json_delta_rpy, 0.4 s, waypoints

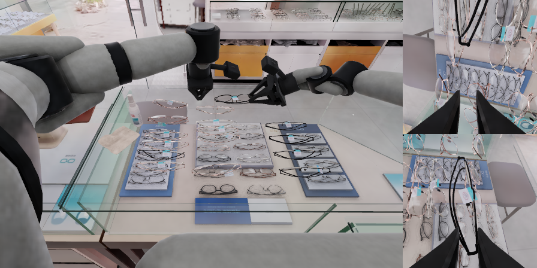R 591 -98 294, 18 81 -56, 98 -10 18, 19. L 579 71 315, 23 2 -97, -97 -9 -23, 17. Base. Camera 64 61 668, 70 1 -71, 0 -100 -1

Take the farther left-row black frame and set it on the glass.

{"right": {"position": {"x": 11.8, "y": -146.4, "z": -0.3}, "rotation": {"roll": -0.5, "pitch": -0.5, "yaw": -1.3}, "grip": 0.15}, "left": {"position": {"x": -67.4, "y": 62.1, "z": 10.3}, "rotation": {"roll": -0.1, "pitch": -0.2, "yaw": -0.5}, "grip": 0.20}}
